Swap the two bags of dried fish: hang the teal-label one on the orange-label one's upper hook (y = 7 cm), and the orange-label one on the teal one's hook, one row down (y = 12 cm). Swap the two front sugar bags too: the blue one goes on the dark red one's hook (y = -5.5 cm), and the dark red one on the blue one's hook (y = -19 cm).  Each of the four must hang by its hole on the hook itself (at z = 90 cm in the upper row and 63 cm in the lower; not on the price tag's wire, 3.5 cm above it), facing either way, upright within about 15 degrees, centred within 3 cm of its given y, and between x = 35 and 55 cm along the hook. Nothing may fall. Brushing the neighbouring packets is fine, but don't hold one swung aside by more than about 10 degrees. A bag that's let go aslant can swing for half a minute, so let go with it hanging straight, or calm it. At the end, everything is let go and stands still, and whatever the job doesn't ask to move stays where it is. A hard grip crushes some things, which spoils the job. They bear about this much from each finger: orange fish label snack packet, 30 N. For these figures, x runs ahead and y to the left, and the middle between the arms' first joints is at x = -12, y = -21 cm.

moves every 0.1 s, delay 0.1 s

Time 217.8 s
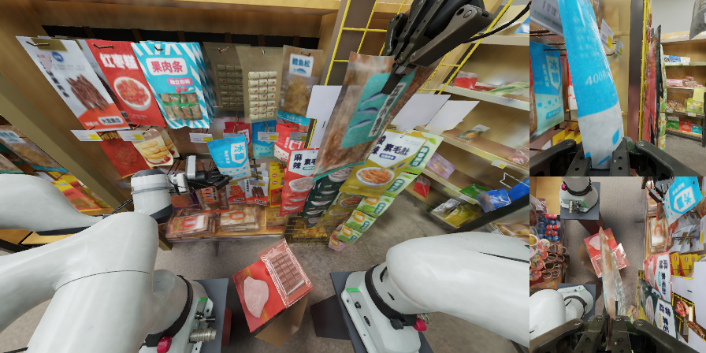C544 R551516322483599498490500600004e595505229 L469609367596499529529498404014e365545256

L432515491493507505490e511478488
L436513494493506505490e508485493
L450510502493506504490
L463507508493506504490
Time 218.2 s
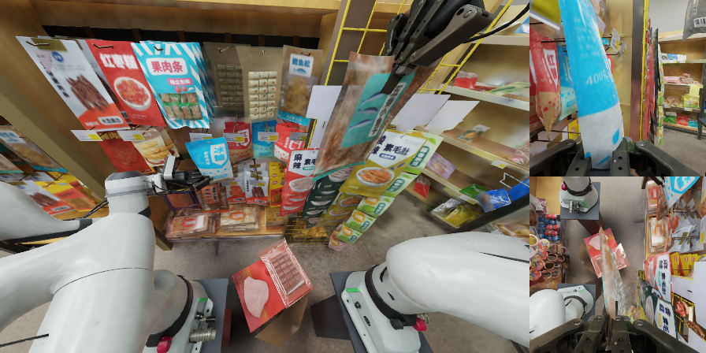C544 R551516322483599498490500600004e595505229 L450610367596500528528499404014e367541251

L478507510493506504490
L489507511493506504490
L495507508493506504490
L497507505493506503490
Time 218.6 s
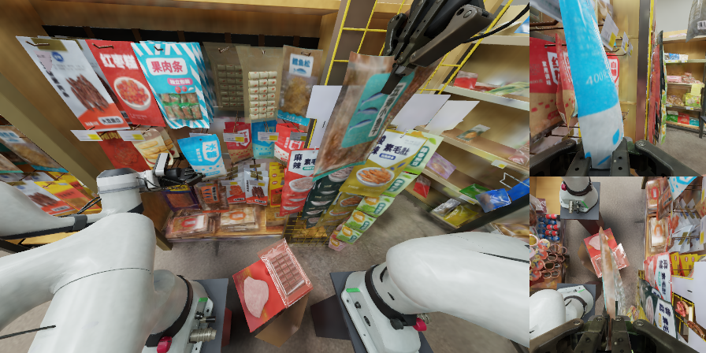C544 R551516322483599498490500600004e595505229 L445610371596501528528499404014e367542252

L496507502493505503490
L495507499494505502490
L494507498494504502490
L494507497494504502490
